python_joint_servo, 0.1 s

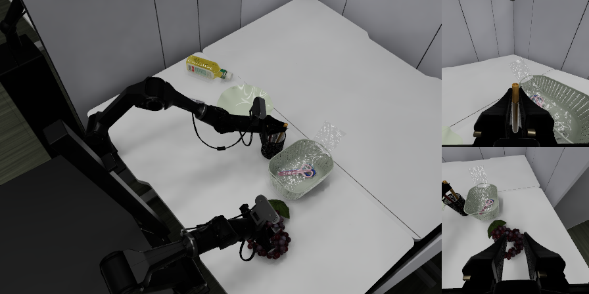R joints -3 53 -27 -2 22 2, 264 -329 219, 76 -6 -65, -10 -100 -2, 31. L joints -34 135 -91 -1 -29 3, 543 -50 165, 83 -53 -18, -55 -84 -1, 13. Camera -105 -611 1259, 32 46 -83, 82 -57 0
right.servo_j([-0.046, 0.924, -0.478, -0.030, 0.390, 0.035])
right.gripper.move(0.031)
left.servo_j([-0.598, 2.351, -1.597, -0.014, -0.504, 0.044])
left.gripper.move(0.013)

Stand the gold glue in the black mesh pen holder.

right.gripper.move(0.032)
left.servo_j([-0.597, 2.384, -1.579, -0.012, -0.529, 0.044])
left.gripper.move(0.000)
